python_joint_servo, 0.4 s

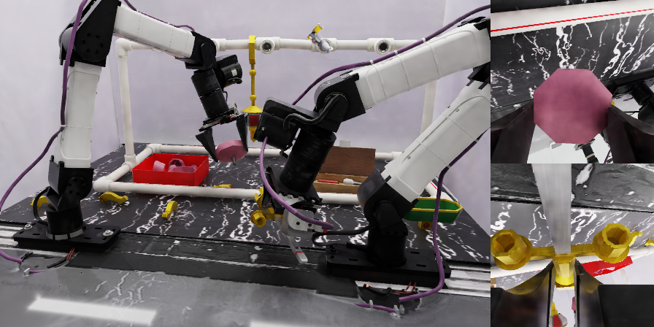R joints 93 52 29 -46 11 -110, 56 -101 83, 18 35 -92, -38 89 26, 21. L joints -39 104 86 -59 17 -47, 233 15 139, -2 -38 -93, 10 -92 38, 74. Camera -589 -155 383, 94 15 -31, 16 -99 0
right.servo_j([1.620, 0.902, 0.499, -0.800, 0.188, -1.923])
right.gripper.move(0.021)
left.servo_j([-0.689, 1.815, 1.505, -1.026, 0.302, -0.826])
left.gripper.move(0.074)

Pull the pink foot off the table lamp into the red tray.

right.gripper.move(0.006)
left.servo_j([-0.545, 1.570, 1.247, -0.875, -0.194, -0.807])
left.gripper.move(0.060)
